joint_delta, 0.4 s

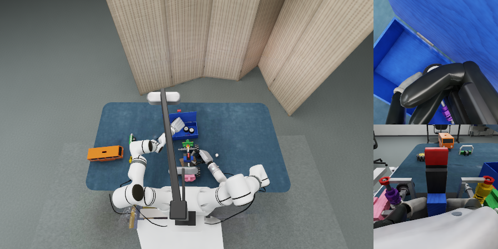R joints 21 -105 2 -90 -75 62 0, 285 -44 83, -2 93 -35, 100 2 -1, 29, tips -1 93 125, -16 120 152, -14 79 81, -30 80 71, -46 83 61. L joints -82 -108 21 -50 38 48 39, 544 63 67, 25 6 -97, 67 -73 13, 43, tips 1 86 129, 20 126 149, 18 80 81, 34 81 71, 54 79 71. Camera -100 -13 1288, 48 0 -88, -2 -100 -1

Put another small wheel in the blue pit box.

R498498499500505498498471t500500501i500500500l500500500 L521456509569518482478457t500500500i500500500r500500500l500500500
